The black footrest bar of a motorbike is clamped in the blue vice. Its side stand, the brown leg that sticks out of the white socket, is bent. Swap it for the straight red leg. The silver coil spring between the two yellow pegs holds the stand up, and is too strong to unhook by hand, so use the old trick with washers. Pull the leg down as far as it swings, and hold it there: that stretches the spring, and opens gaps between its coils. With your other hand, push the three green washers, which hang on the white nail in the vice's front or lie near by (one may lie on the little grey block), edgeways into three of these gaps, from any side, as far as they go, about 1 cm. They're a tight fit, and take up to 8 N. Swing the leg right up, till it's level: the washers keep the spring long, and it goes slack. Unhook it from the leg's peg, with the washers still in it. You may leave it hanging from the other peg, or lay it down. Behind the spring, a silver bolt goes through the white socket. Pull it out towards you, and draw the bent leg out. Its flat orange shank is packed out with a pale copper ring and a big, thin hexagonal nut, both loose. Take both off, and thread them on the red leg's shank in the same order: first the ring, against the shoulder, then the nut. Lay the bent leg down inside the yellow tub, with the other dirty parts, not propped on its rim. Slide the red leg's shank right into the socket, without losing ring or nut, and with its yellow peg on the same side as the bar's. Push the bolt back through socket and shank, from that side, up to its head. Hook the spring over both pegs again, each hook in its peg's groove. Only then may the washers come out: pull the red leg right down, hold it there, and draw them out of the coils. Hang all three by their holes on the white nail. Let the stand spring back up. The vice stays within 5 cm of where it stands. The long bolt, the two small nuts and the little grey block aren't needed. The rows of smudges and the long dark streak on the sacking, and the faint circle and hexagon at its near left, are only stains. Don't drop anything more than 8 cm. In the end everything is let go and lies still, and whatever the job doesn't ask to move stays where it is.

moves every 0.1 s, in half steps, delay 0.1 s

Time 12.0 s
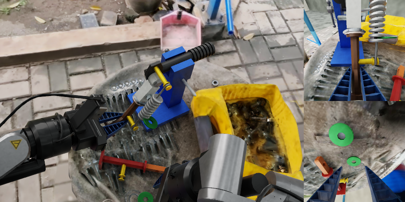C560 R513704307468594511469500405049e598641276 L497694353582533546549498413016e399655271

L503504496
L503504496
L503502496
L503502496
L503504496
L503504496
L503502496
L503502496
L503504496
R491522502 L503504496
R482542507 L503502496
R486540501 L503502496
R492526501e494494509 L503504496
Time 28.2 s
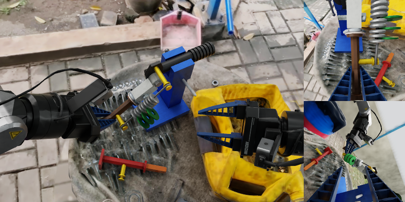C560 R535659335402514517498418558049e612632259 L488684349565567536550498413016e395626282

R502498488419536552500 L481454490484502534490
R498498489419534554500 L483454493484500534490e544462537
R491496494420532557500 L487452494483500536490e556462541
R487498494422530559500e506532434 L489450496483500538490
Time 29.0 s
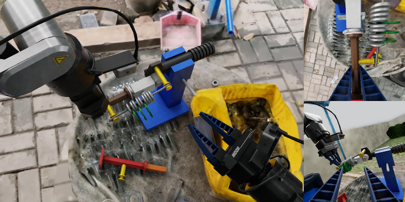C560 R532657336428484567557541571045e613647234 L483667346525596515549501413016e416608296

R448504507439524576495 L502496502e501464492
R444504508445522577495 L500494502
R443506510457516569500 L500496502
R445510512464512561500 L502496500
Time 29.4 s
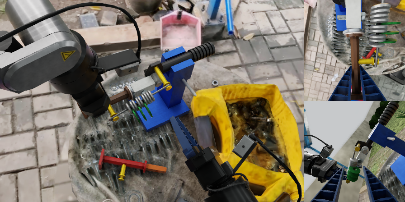C560 R521661337449485585531589534041e590674220 L483666346523596515549502413016e418603296

R468504506482506533500 L502496500e501482496
R493496503496502511500e476506496 L502496502e501482496
R504498501 L500496502
L502496500
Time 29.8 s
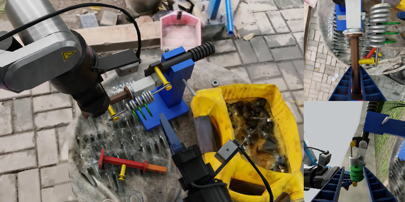C560 R516662339455485588513597523041e570682215 L483666346523596515549502413016e418601296

L502496500
L502496500
L502496500
L502496502
L500496502
L500496500
L500496500
L500496500
L502496502
R488496520
R478492541
R474486552502498498500
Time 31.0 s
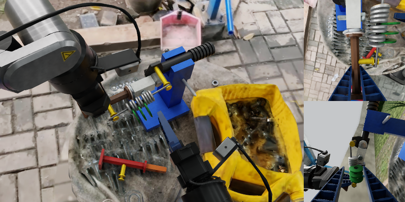C560 R514662341455486588513597523041e569683218 L483666346523596515549502413016e418601296

R474488552
R481490539 Le503478494
R487492526 Le503474494
R496496513500500500477e503500517
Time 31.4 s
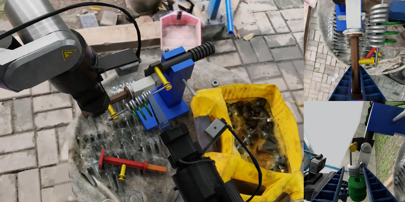C560 R509660350454485587513596524041e564685227 L483666346523596515549502413016e419599295

R499498506500500500477e508498510
R498500500500500498487
R498500500500500498491
R500500500500500498491
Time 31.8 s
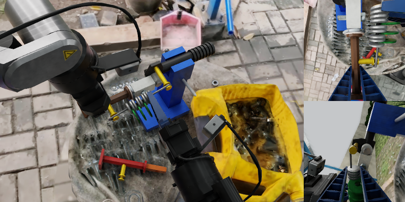C560 R509660351454485587513596524027e564685229 L483666346523596515549502413016e419598295

R500500500500500500491
R498496500492500509490
R498492502487502518490
R498488502484504521490
R498488502483502523490e464502495
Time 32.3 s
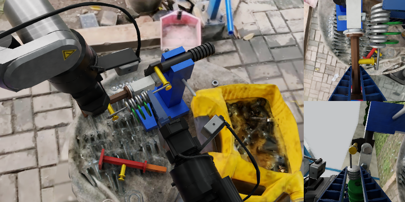C560 R509659351455487589507598517027e560686228 L482666346523596515550502413016e419597295

R500492498491494515490e532498512
R501498494498484500490 Le505484497
R503500492501480496490 Le505482495
R503498492500480498490
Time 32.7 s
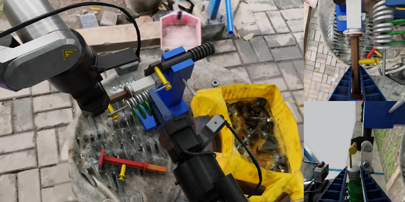C560 R509658350451489586497599511027e565685230 L483666346523596515550502413016e419596294

R503510496513490472490 L500502500500502500517
R504520501528496448490 L498502500500502500517
R506524503534500439490e563470524 L489474494500500502514
R507524505534500437490 L478448488
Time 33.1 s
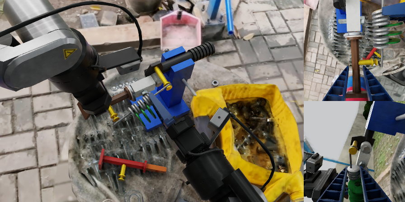C560 R510661350443492582520595524027e581680235 L483664346524596515549502413031e419595294

R511522508536502437490 L506446487500494480500
R512522510538504438490 L537466488500488455500
R514518513541506441490 L552482481498480435500
R516514515543506443490 L564484473494474422500
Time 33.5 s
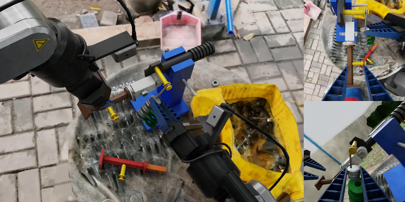C560 R513665352443496582559567545027e588675239 L490653344545587519553491416032e410594289

R518510515545506445490 L550476458491468417500
R517508517547506446490 L536468448489464415500
R517506517544504451490 L506468446485458416500
R516504515539502456490 L486476445478456419500
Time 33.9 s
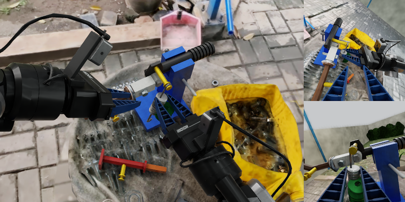C560 R517668355444492583580521556027e590674240 L501643337583545533554453430032e392604277

R509500508523502476490 L477502461474452422500
R502500502507500493490 L478524476469450423500
L491552496465448424500e506626511
L504568511465446426500e543670530
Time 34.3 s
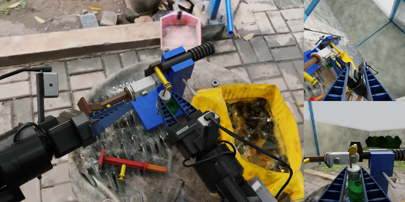C560 R518668357443489582582501557027e590674241 L497640333579502561535417457032e384621267

L521586520468448431500
L529588528471450436500
L535588533476452443500
L539582534480452445500
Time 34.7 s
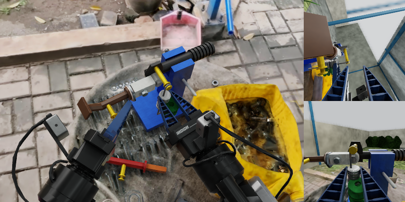C560 R518668357443489582582501557027e590674241 L500653341545483588501402481032e402657270

L536572527484460456500e655614455
L534560525488466465500e636574458
L516536515493480482500
L512514500
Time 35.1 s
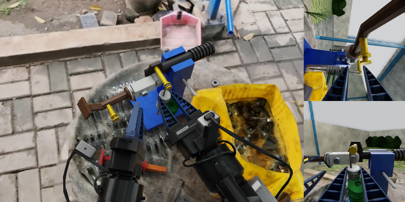C560 R518668357443489582582501557027e590674241 L505665347514483598476404487032e429678265

L503504496
L505506495
L505506495
L505504495
L505504495
L507506495
L507506495
L505506495
L505504495
L507504495
L507504495
R498500500500500500514 L505504495
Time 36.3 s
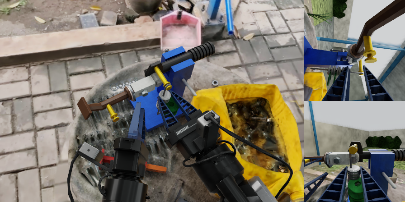C560 R518668357443489582582501557027e590674241 L505666347512484598476404487032e432679264

R498500500500500500508 L505504495
R502498500500500502505 L505506495
R504498503 L505506497
R504498503 L505506497
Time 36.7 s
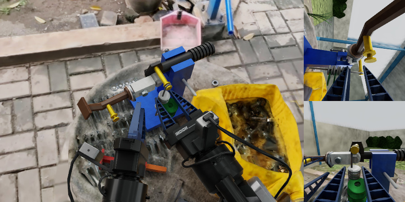C560 R517668356443489581582501558035e590674241 L505666347512484598476404487032e431679264

R504500503 L507506495
R504500503 L507504495
R517498485 L507504495
R528494469 L507504495
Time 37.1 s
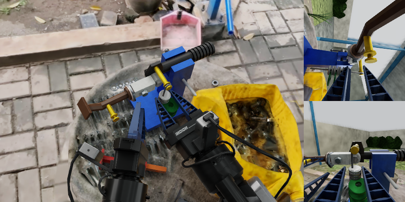C560 R518668356443488581582501558035e591673240 L505666347512484598476404487032e432679265

R539502456 L511502516
R541508455500498498500 L517498538500504500500
R540516461500496498504 L515492539502504500494
R536516468500496498500 L511494528502502500494
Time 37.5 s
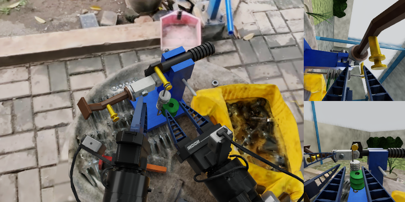C560 R524668347441488580581500559036e596671233 L507666352513484598476404487031e433678267

R521512484 L508498512500502500478
R511508496 L506500503500502500481
R506500501 L505502497500502500490
R506500501 L504502499500502500494
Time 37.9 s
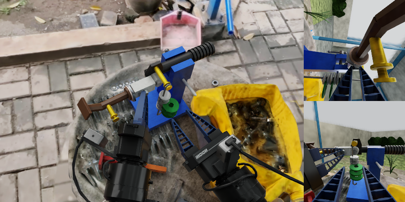C560 R527670344440488579580500560038e599668229 L507665355513483598475404487014e434677268

R506500501 L504502499500502500494
R504500501 L505502497500502502494
R504500501 L510502488
L516502479
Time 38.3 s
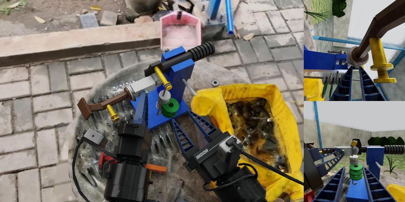C560 R527670344440488579580500560038e599668229 L507665354513483598476404487014e434677268

L525504462
L529504451
L532504449
L529504454
